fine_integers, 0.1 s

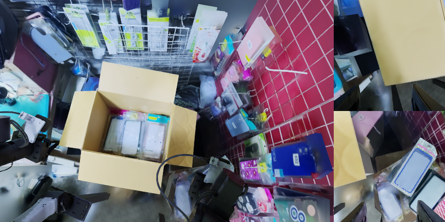R 281 -274 325, 48 -1 -87, 0 -100 1, 49. L 216 265 333, 48 -3 -87, -4 -100 1, 51. Camera 205 -137 963, 37 9 -92, 34 -94 4
28135,-27442,32523,30309,30,7836,4903,21590,26474,33276,30241,-629,7826,5051

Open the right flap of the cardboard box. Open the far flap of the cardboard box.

29330,-26526,32719,30334,628,8411,501,24778,25948,34606,30172,192,8353,768
